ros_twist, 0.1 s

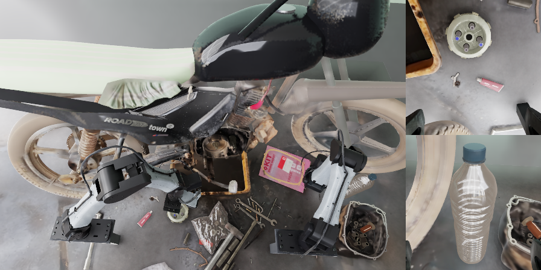R 307 -685 250, 6 -95 -29, -100 -7 3, 97. L 153 95 272, -3 8 -100, -99 13 4, 82. Camera -93 -13 1325, 48 0 -88, 5 -100 2

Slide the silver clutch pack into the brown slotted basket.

right_twist: {linear: {x: 0.004, y: 0.000, z: 0.002}, angular: {x: -0.03, y: 0.00, z: 0.00}}
right_gripper: {position: 0.098}
left_twist: {linear: {x: -0.002, y: -0.017, z: -0.285}, angular: {x: -0.02, y: -0.02, z: -0.49}}
left_gripper: {position: 0.081}
